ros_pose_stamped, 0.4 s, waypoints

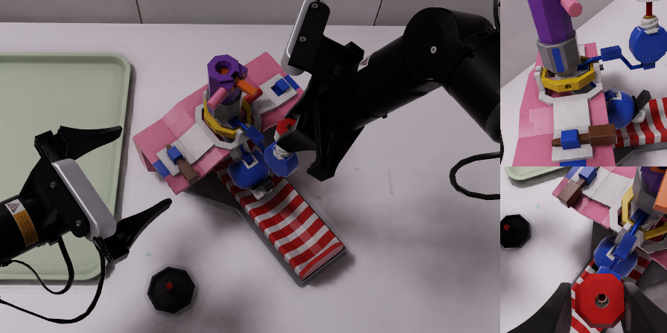R 322 -42 223, 6 56 -83, 96 -25 -9, 28. L 283 137 197, 60 -74 -31, -80 -59 -15, 98. Camera -28 -8 864, 43 2 -90, 2 -100 -1
right_pose: {position: {x: 0.3223, y: -0.0418, z: 0.2227}, orientation: {x: -0.764, y: -0.574, z: -0.202, w: 0.213}}
right_gripper: {position: 0.0277}
left_pose: {position: {x: 0.2830, y: 0.1375, z: 0.1971}, orientation: {x: 0.702, y: -0.405, z: 0.547, w: 0.209}}
left_gripper: {position: 0.0979}

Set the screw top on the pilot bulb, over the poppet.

right_pose: {position: {x: 0.3226, y: -0.0398, z: 0.2106}, orientation: {x: -0.766, y: -0.573, z: -0.204, w: 0.207}}
right_gripper: {position: 0.0179}
left_pose: {position: {x: 0.2829, y: 0.1375, z: 0.1970}, orientation: {x: 0.702, y: -0.405, z: 0.547, w: 0.209}}
left_gripper: {position: 0.0995}
